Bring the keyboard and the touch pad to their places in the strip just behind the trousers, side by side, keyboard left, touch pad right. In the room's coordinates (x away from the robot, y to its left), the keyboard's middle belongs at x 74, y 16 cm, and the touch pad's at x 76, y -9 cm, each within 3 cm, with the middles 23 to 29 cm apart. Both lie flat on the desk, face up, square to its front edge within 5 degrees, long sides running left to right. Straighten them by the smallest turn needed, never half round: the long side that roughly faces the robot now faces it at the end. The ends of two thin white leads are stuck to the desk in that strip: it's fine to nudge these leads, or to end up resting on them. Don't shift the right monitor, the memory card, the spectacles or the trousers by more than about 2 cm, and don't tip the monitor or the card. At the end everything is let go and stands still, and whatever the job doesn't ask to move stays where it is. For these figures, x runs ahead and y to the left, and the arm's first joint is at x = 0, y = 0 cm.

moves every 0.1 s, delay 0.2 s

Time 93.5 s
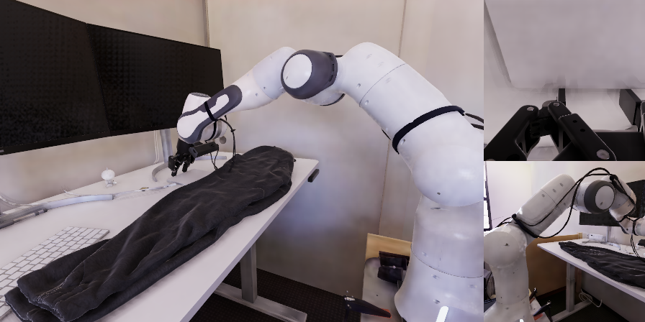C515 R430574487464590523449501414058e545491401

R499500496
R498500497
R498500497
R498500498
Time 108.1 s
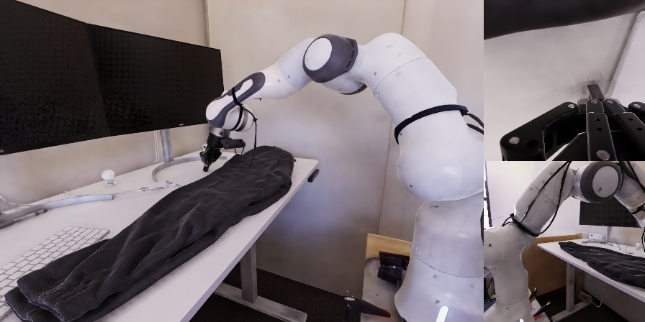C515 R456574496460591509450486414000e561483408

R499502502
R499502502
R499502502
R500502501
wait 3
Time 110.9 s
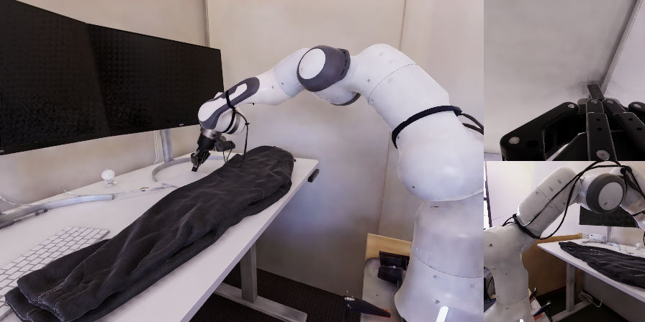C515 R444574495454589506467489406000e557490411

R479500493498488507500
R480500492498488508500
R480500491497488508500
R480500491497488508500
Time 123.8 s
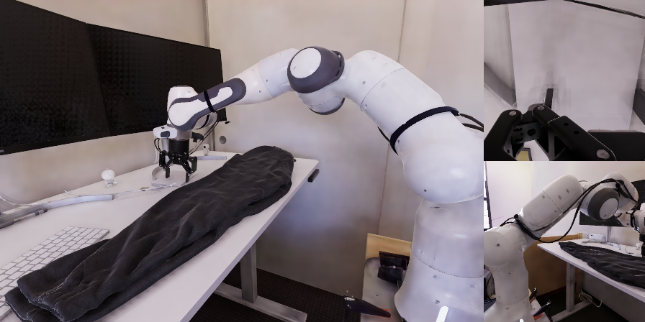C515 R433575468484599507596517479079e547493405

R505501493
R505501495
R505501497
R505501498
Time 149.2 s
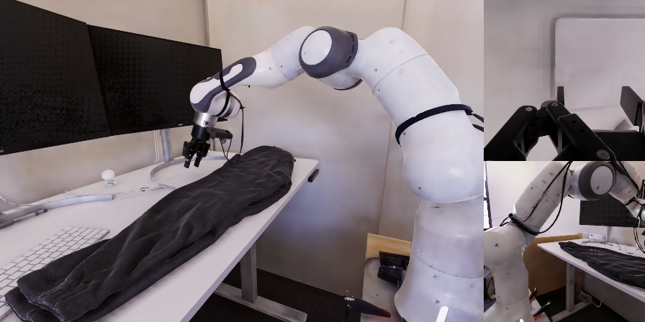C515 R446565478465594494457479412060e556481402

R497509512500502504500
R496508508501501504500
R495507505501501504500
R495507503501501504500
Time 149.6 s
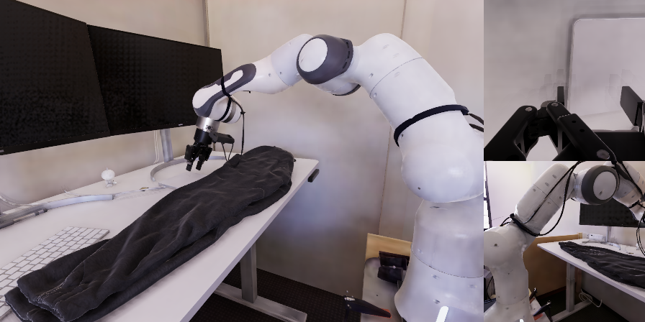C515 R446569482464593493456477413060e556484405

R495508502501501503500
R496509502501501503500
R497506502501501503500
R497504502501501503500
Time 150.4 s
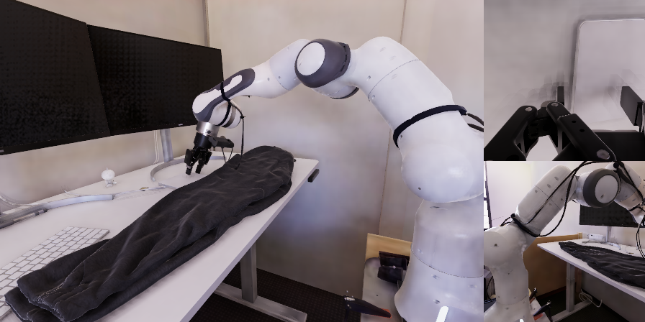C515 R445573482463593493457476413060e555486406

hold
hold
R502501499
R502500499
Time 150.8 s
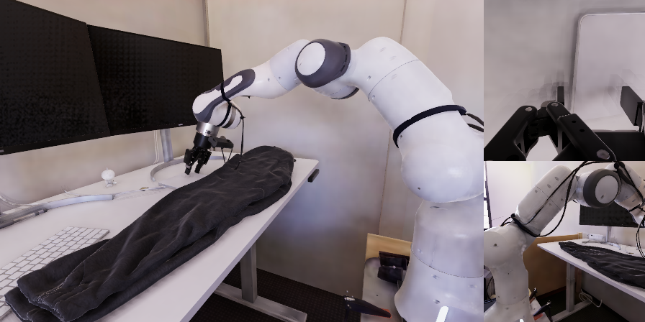C515 R444573482461592494456476413060e555486406

R502500498
R502500498
R502500498
R502500498
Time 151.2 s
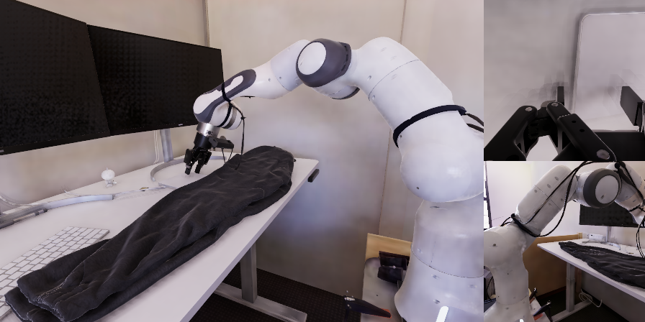C515 R444573483460591494456475413060e556486406

R502500498
R502500498
R502500499
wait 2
R500500498
R499500496
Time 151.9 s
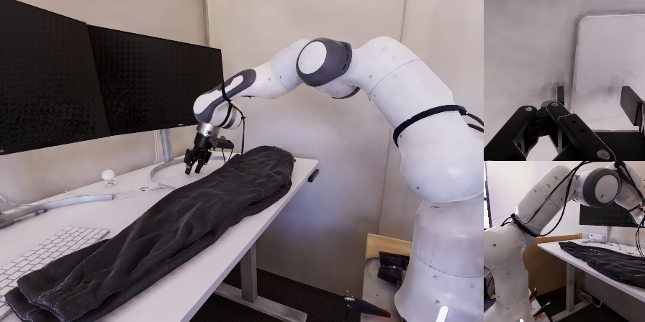C515 R445573482460591494457476413060e556485406

R497500494
R496500492
R494500491
R493500490
R492500490
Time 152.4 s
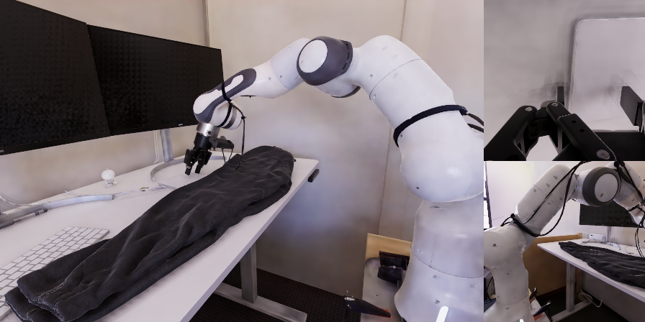C515 R445573481460592494457476413060e556485406

R491500490
R491500490
R490500489
R490500489
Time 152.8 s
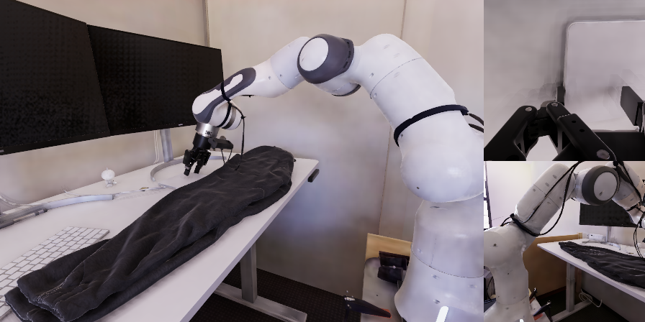C515 R444573479461592494457476413060e556484405

R490500490
R490500490
R490500490
R490500490
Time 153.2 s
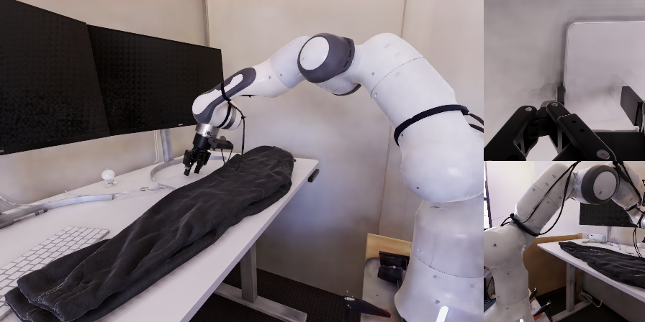C515 R444573479460592495457476413060e556483405

R490500490
R491500491
R493500494
R496500498
R498500500
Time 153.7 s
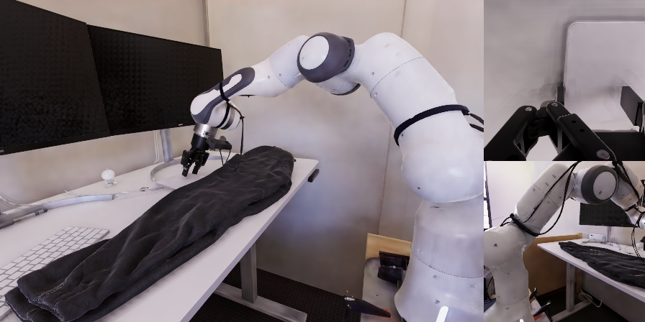C515 R443573477460592494457476413060e556483404

hold
hold
hold
R503496504
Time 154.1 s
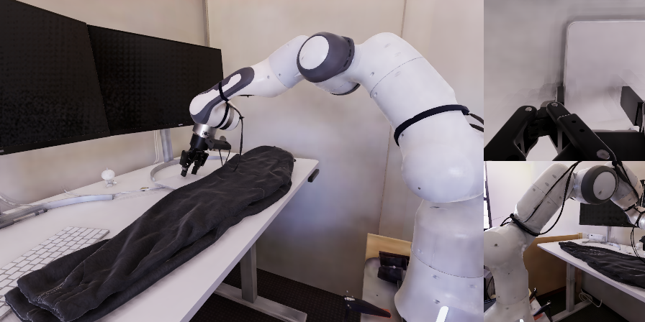C515 R442573476460592494456476413060e555483404

R506491507501499499500
R508474503502497497500
R510458499503494495500
R508446485505489492500
R504441473508485491500
R499454464509483492500
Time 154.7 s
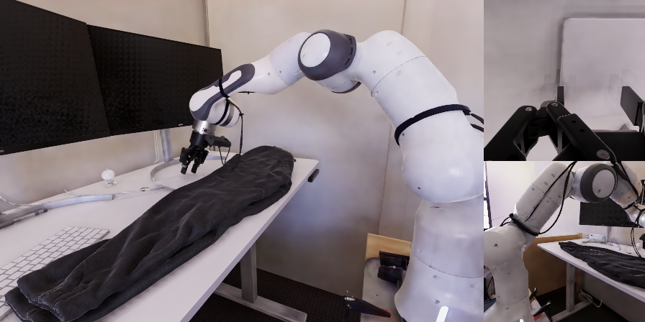C515 R443568475462592493458476413060e556481402

R497469460508483493500
R498483459508483494500
R503493471506486495500
R504494472506486495500
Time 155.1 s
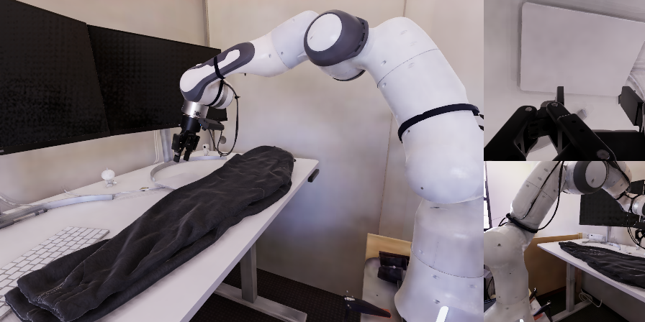C515 R439554463467594494469483406060e556475396

R503493471507485495500
R500490465508484495500
R501490471507487496500
R501488470507487496500
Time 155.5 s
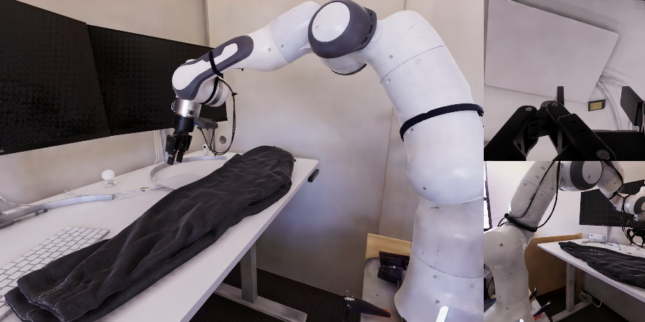C515 R437553452470595494480488403060e556472391

R501488469507486496500
R499488466508484496500
R501490473507486496500
R500489472507486496500
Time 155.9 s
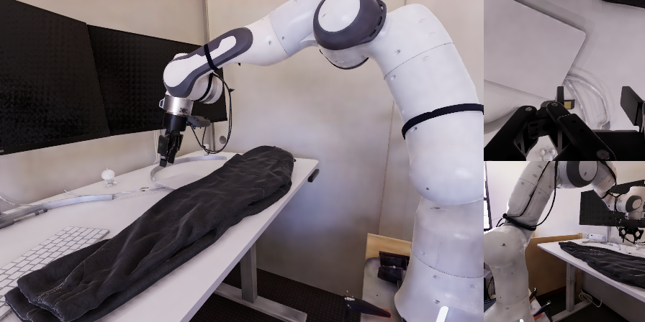C515 R434551440473596494491492401060e556469387

R500489471507486496500
R498488467507484496500
R499489474507487496500
R499488473507486497500
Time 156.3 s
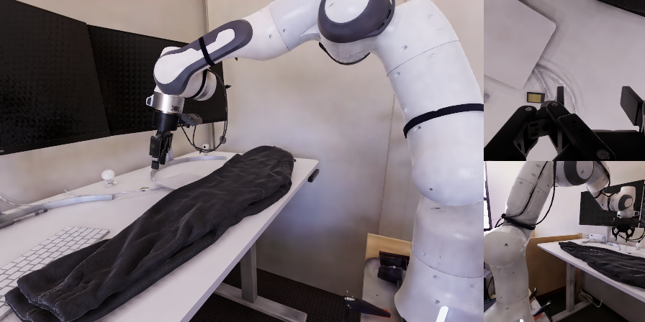C515 R431550428475597495503496400060e555467383

R498488471507486497500
R497488467507484496500
R498489475507487497500
R497489474506486497505
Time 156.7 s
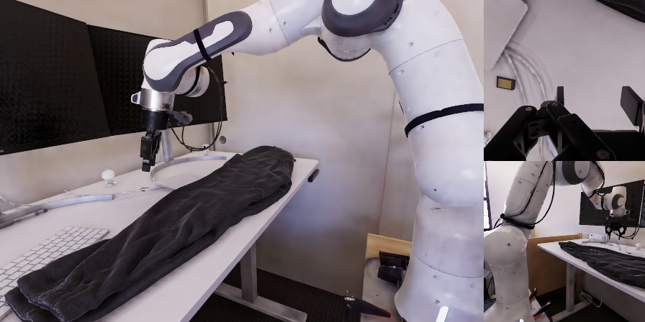C515 R428548417477597496515499401060e555465379

R496490473506485498505
R494490469505484498500
R496491476505486498500
R494492475504486499500
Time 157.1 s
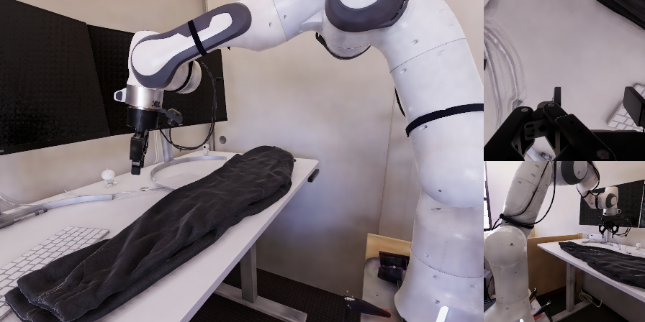C515 R425546405479598496527502404065e554465376

R493492474504485500500
R490493469503483500500
R492494477503486500500
R490496475502485501500
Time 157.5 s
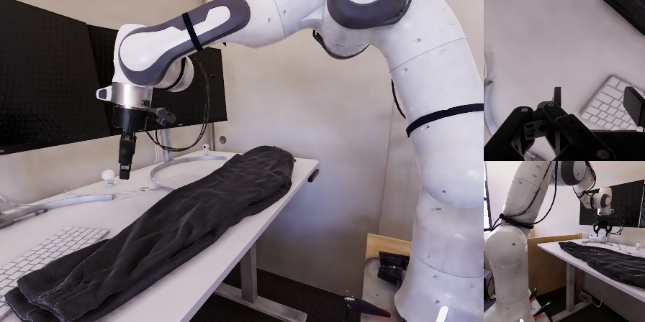C515 R422545393479598494539502408065e553465374

R488498474501484502500
R485499469500482502500
R486499477499485502500
R484500475498485503500
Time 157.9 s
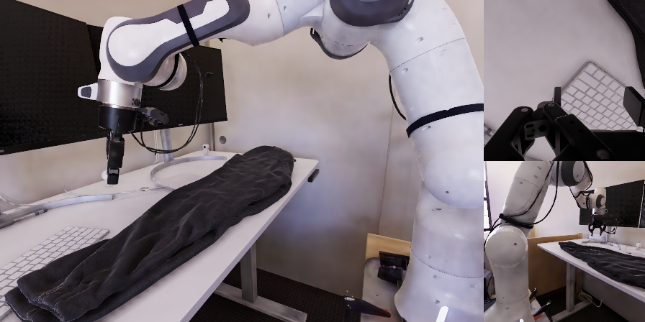C515 R420545382479597491551503414065e552465372

R481499472497484504500
R477499467496482505500
R478497475496486505500
R475497473496486505500
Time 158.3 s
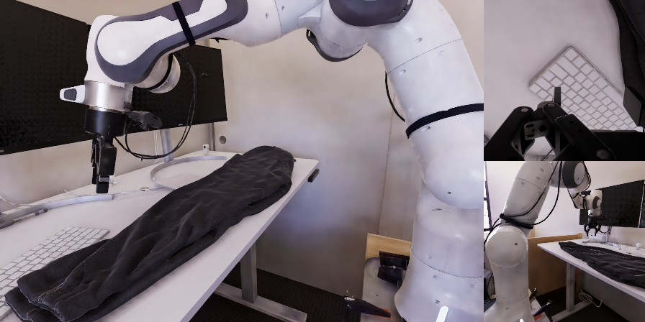C515 R418546371480597487562502422065e550466372

R473496471496485505500
R471496466495483506500
R474496475495486505500
R474497474495486505500
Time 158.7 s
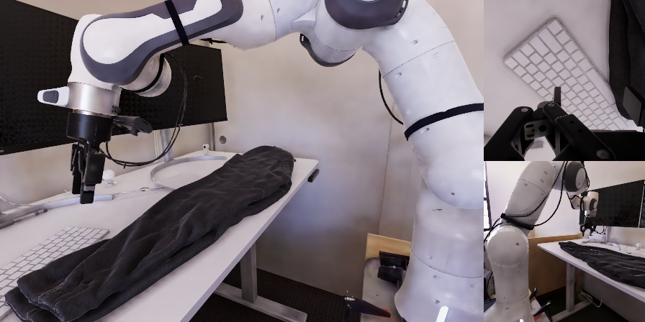C515 R415547360480596482572502431065e547468372

R473497472495485505500
R472496466495483505500
R475496475495486505500
R476496475496486504500
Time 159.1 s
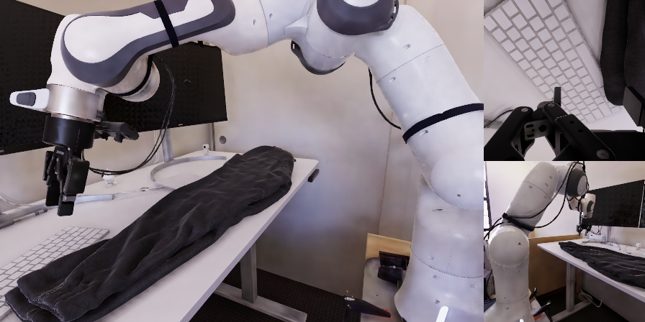C515 R411548349481595476581502441065e543471371

R476496474496485504500
R474497469496483504500
R477496478496486503500
R476497478497486504500
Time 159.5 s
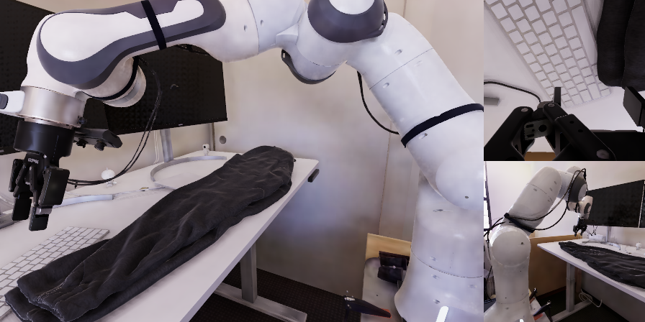C515 R407549338481593470588502452065e539475370

R475498477497485504500
R474498475497484504500
R476499481498486504500
R476499485498488503500
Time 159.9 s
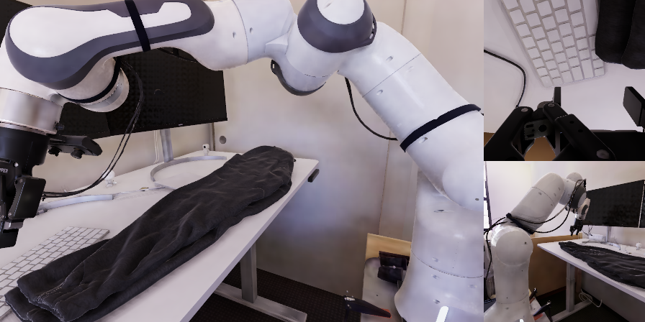C515 R404549326484592464593502464065e533480368

R478499491499489503500
R479498494499490503500
R480498497499492503500
R482499500499493503500
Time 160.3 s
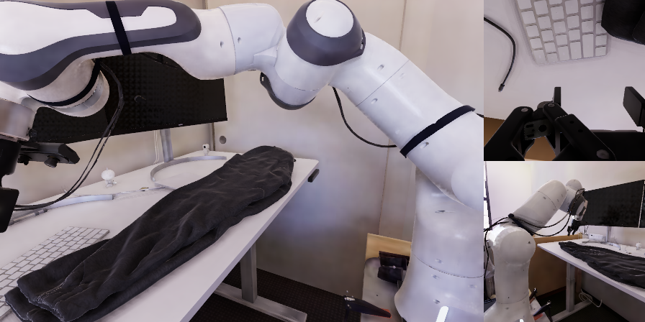C515 R401550316487591460597503475065e528486365

R483499504499494503500
R485499506500495503500
R485498507500495503500
R486498507500495502500
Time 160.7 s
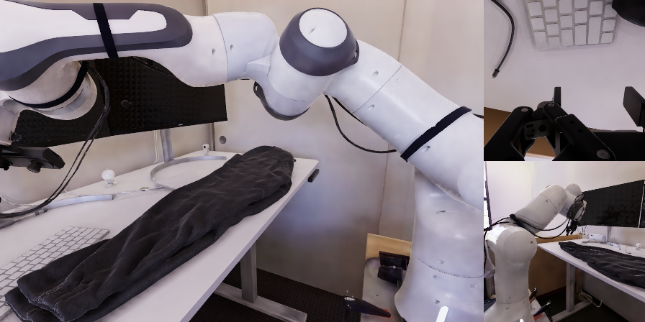C515 R398550311488590458598504481065e525490362

R486498506500495502500
R487499509500496502500
R488500512500498502500
R489500516
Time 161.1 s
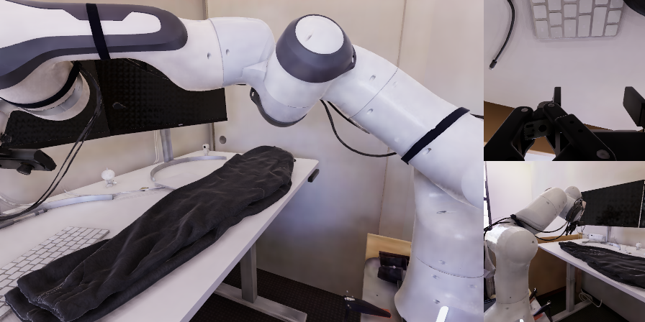C515 R397550308489589457599504485065e523493360

R490499517
R491499517
R492499517
R492498514
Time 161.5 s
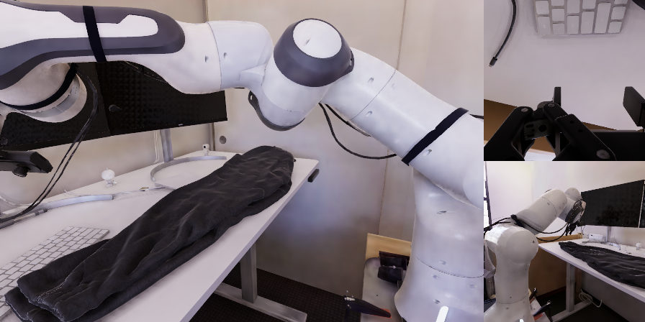C515 R397550308489589456599505485065e522495360

R493497511
R495496507
R498497503
R500498501
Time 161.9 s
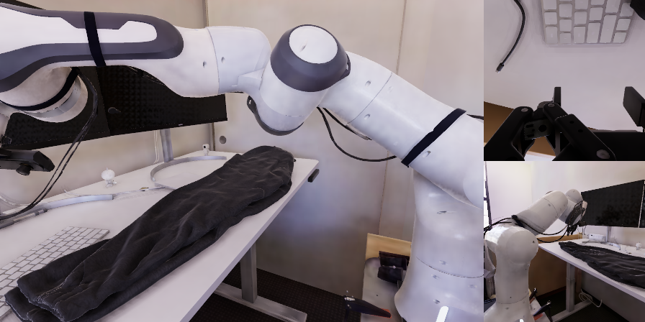C515 R395551311489589457599506486065e521497360

hold
hold
hold
hold
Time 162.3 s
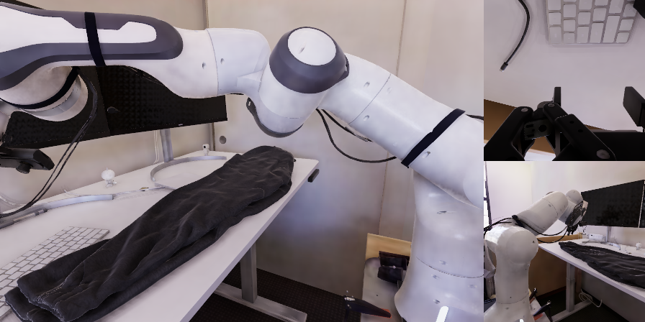C515 R394550312488589456599506486065e521498360

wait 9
R500498500
R500498500
R499512494501500500500
R498526487
R497534484502500500500
R494541483502501501494
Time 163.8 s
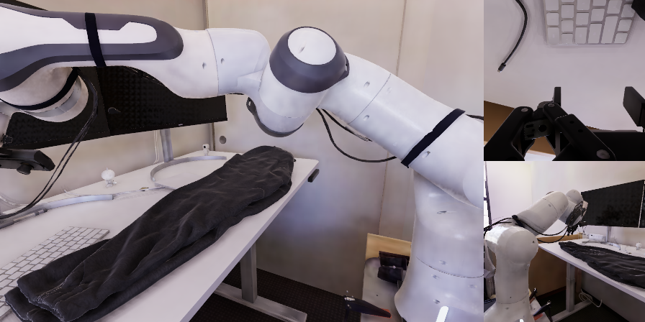C515 R395551311489589456599505487065e521498360

R491542485502501502494
R490538487501502502495
R490534491
R490528494
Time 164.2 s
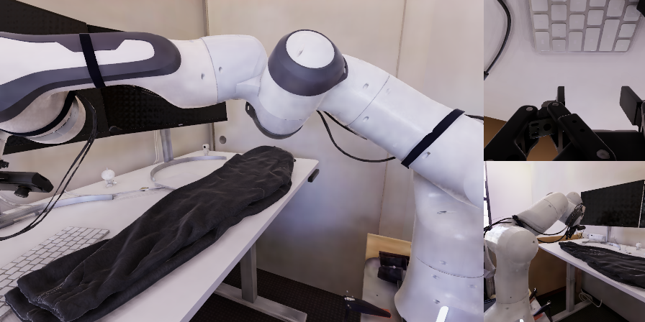C515 R396561307491590458599505489059e520499360

R490524497
R490519497
R490517497
R491515497
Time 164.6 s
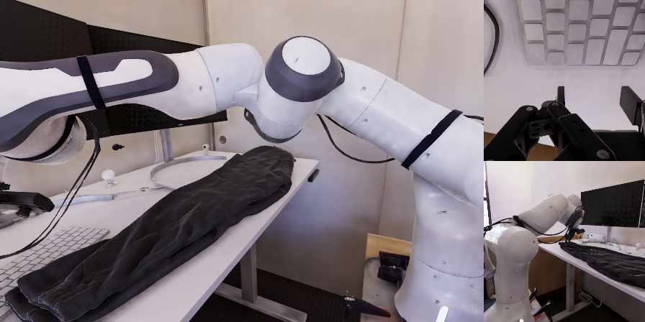C515 R396568306491590458599505488059e520501360

R491514497
R491515498
R491515498
R491515498
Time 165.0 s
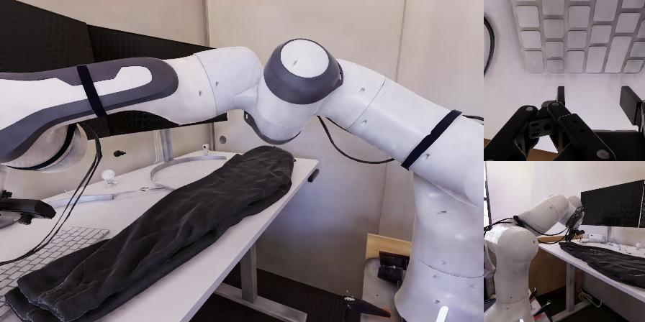C515 R396571306491590458599505488059e519501360

R491513498
R491510498
R491508498
R490506498
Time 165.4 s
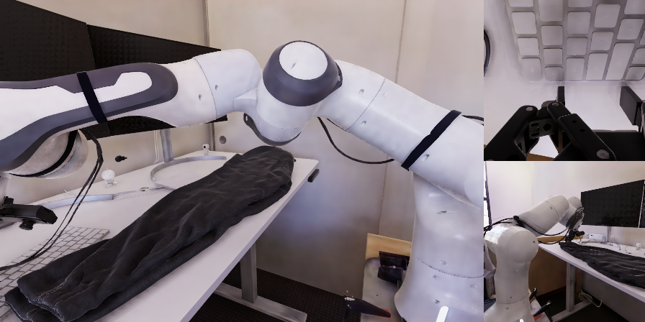C515 R396574306491590458599505488059e519502360

R492505498
R493504498
R495504498
R496504499
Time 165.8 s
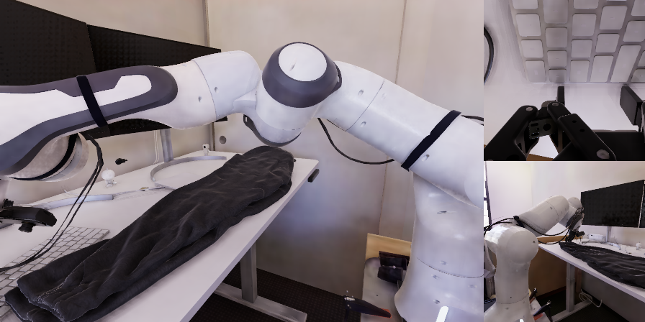C515 R395574306489590458599506487059e519503360

R497504499
R498505500
R498505500
R498505500
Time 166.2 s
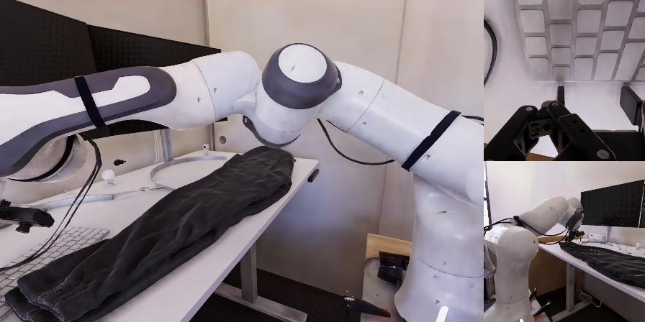C515 R394574305488590458599507487059e519503359

R499501503
R500497506
R500497515501501499500
R500497523502502499500
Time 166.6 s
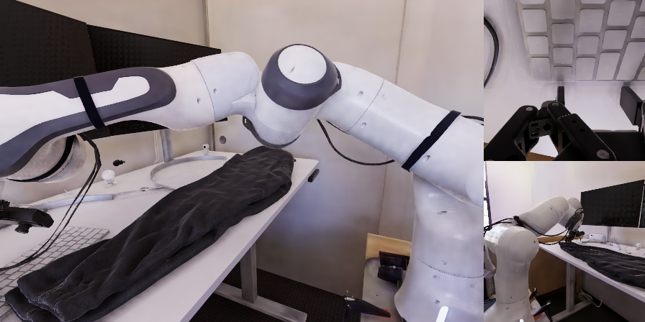C515 R394574305488590458599507487059e519503359

R501498529503503498500
R502498533504503498500
R503498535505504497500
R505499537506504497500
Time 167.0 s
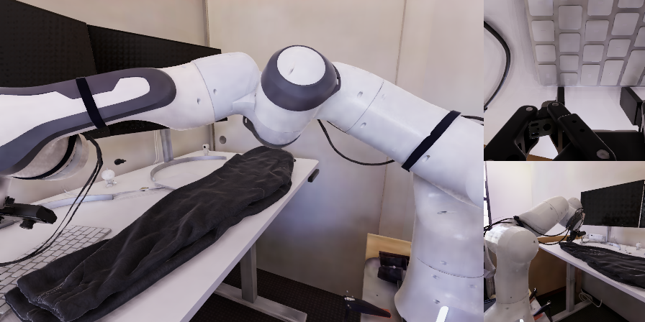C515 R392574309486591460599508485059e519503360

R506499538506505496500
R508499539506506496500
R509500540507506495500
R510500540507506495500
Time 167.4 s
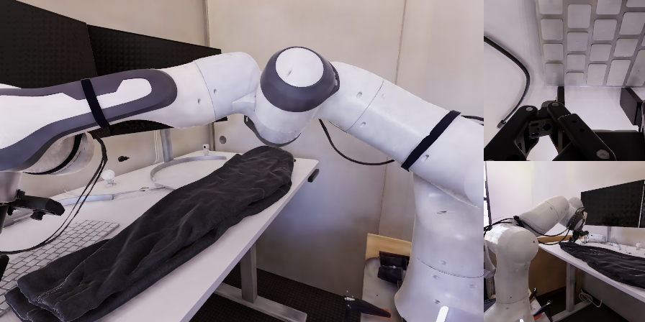C515 R390574317484592463598509481059e519503361

R510500539507507494500
R511500539506507494500
R511500539506507494500
R512500539506507494500
